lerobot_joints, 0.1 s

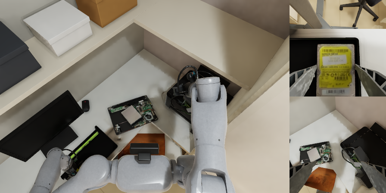R joints -67 96 82 -112 158 53 31, 354 -189 548, 57 10 -82, 16 -99 -1, 82. L joints 2 39 36 -119 32 -46 -58, 46 417 37, -17 -20 -97, -75 66 0, 69. Camera -105 8 1260, 51 -1 -86, 0 -100 1
{"right_j1.pos": -67.5, "right_j2.pos": 96.2, "right_j3.pos": 82.2, "right_j4.pos": -111.7, "right_j5.pos": 157.8, "right_j6.pos": 52.8, "right_j7.pos": 31.3, "right_grip.pos": 100, "left_j1.pos": 1.8, "left_j2.pos": 39.1, "left_j3.pos": 36.1, "left_j4.pos": -119.4, "left_j5.pos": 31.7, "left_j6.pos": -46.5, "left_j7.pos": -58.3, "left_grip.pos": 84}

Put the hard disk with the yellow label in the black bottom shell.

{"right_j1.pos": -67.5, "right_j2.pos": 96.2, "right_j3.pos": 82.2, "right_j4.pos": -111.7, "right_j5.pos": 157.8, "right_j6.pos": 52.8, "right_j7.pos": 31.3, "right_grip.pos": 100, "left_j1.pos": 1.2, "left_j2.pos": 38.8, "left_j3.pos": 37.2, "left_j4.pos": -119.1, "left_j5.pos": 32.5, "left_j6.pos": -46.0, "left_j7.pos": -57.7, "left_grip.pos": 67}
